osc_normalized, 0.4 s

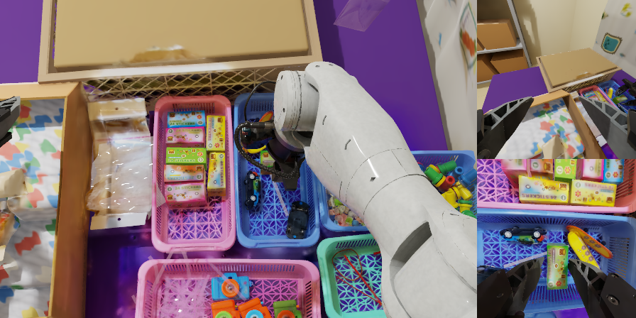R 503 -85 30, 10 15 -98, 99 6 11, 43. L 462 309 288, 78 -21 -59, -24 -97 2, 79. Camera 95 -35 948, 41 2 -91, 5 -100 0

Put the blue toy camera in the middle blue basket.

[-0.054, -0.012, 0.257, -0.001, -0.006, 0.005, 0.03, 0.000, 0.000, 0.000, 0.000, 0.000, 0.000, -1.00]
